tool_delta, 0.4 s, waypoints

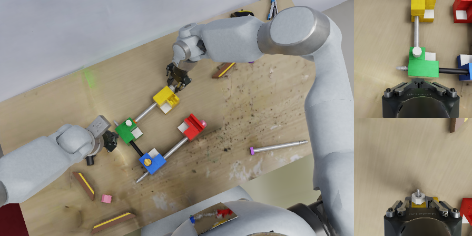R -14 1213 379, -20 96 -18, 67 0 -74, 30. L -202 1201 206, 25 94 24, 69 1 -73, 0. Camera 1239, 0 98 22, 100 0 0

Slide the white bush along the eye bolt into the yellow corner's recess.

R496500501500500500470 L499500500
